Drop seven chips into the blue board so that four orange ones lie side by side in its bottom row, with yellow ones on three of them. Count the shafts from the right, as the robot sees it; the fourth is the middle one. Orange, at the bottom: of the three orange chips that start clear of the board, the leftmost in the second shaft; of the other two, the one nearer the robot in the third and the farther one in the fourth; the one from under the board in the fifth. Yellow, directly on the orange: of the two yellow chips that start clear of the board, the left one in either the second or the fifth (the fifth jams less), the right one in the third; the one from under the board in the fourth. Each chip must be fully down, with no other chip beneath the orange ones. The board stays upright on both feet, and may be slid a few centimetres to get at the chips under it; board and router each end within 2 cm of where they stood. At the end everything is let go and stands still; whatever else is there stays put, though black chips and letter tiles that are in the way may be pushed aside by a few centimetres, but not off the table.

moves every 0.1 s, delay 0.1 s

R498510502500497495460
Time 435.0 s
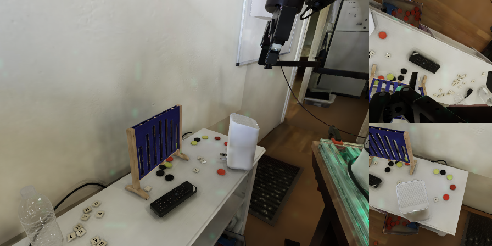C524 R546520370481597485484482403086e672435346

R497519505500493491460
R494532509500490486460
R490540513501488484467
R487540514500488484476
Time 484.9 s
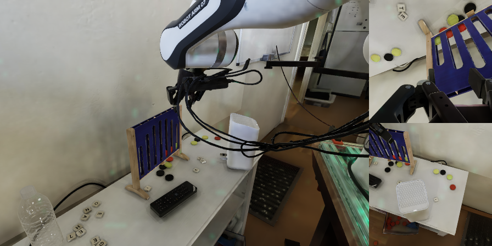C524 R499566422483593531408497460049e571473306

R536505517494531496500
R534506519494531496500
R531507520493531496500
R528507521493531497500
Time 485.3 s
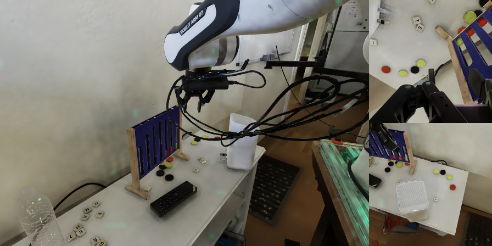C524 R508569428493596528401497488049e568475309

R525507521493530497500
R525508521493530498500
R524509521492530498500
R523511520492531498500
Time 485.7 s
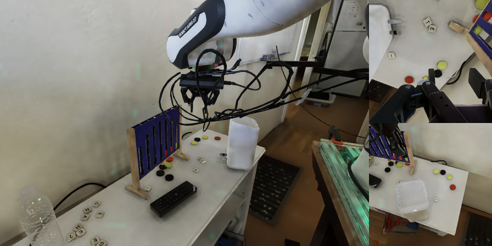C524 R515573436500598521402496520049e562477317

R522513520492531499500
R522514520492530499500
R521515520492530500500
R520516519491530501500
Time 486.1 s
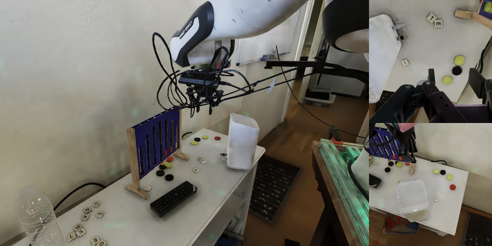C524 R521577443503599515410497543049e557478325

R518516519491530503500
R516517519491530504500
R515517519491530505500
R514517518490529506500
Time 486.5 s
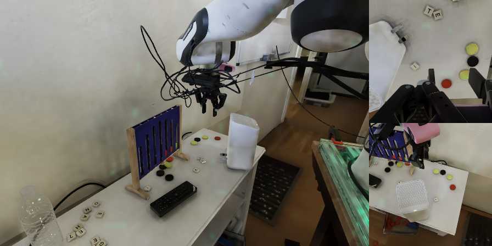C524 R527582451502600507425497567049e553479336

R514518518490529508500
R513518518490529509500
R513519517490528510500
R512518517490528511500
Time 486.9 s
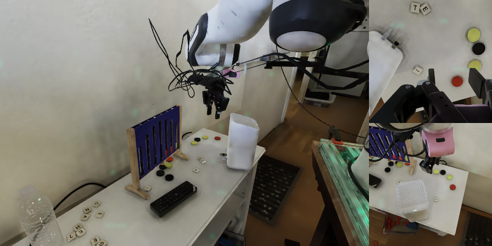C524 R532588459493600500446496584049e551480347

R511518516490527513500
R510518516490526515500
R509518515491525517500
R509518515491524518500
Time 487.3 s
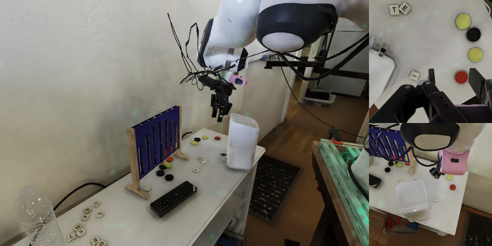C524 R537595467480598498469495595049e550482359

R508518514491523520500
R508517513492521522500
R507517512493518525500
R507516512494516526500
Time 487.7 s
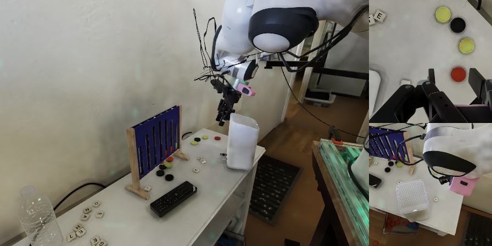C524 R542604475458591501493496600049e552484373

R508516511496514528500
R509515510497512529500
R504507504497508522500
R504506502498506520500
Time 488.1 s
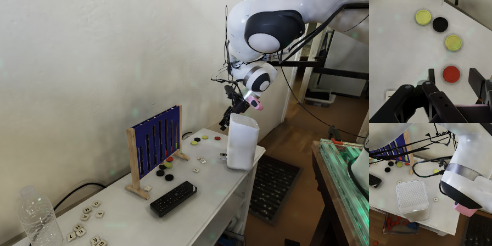C524 R546611480440580506505497600049e555486385

R501505501499504519500
R500507501499504518500
R500505499499503514500
R501505499499502514500
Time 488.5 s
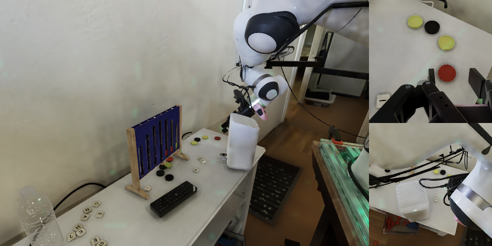C524 R548614481428569510511498599049e559487394

R500505499499501514500
R501507498499501514500
R502508498499500513500
R502507498499500511500
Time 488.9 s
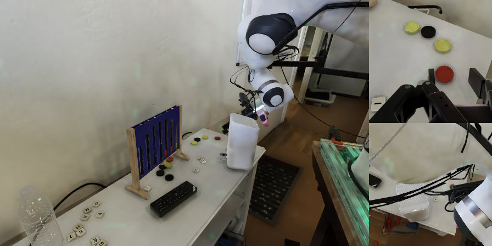C524 R549616482420558512514498599049e562490401

R502507498499500510500
R501507497499500510500
R500506496499499509500
R500504495498499506500
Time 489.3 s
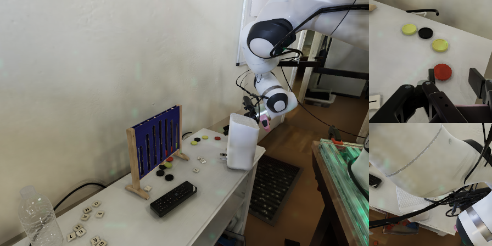C524 R549617483416552514515497599049e564492404

R499502496498499504500
R498500495498499503500
R497499495497498503500
R498500494497498502500
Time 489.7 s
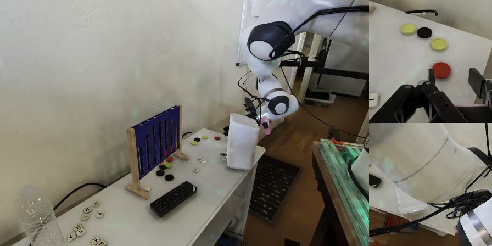C524 R549618483414550514514498599049e565494406

R500501495497499502500
R501501496
R501501498
hold
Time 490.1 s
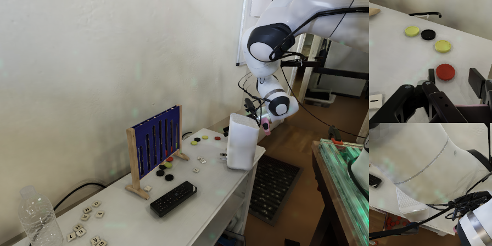C524 R549618482414549512514499599049e565495406

hold
hold
hold
hold
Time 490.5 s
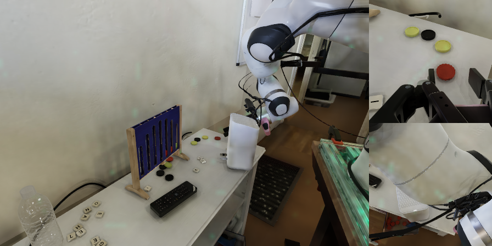C524 R549618482413548512514500599049e565495406

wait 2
R494506500
R489511501
R485515502
R485517502
R489515503
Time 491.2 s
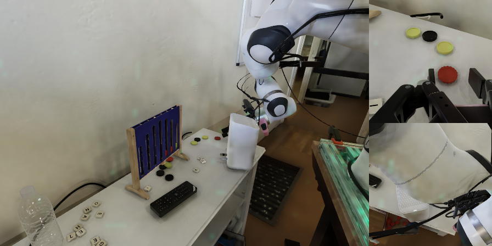C524 R546621481413548510512501599049e565497406

R491513505
R492512506501502499500
R492511507502503499500
R491511507502503499500
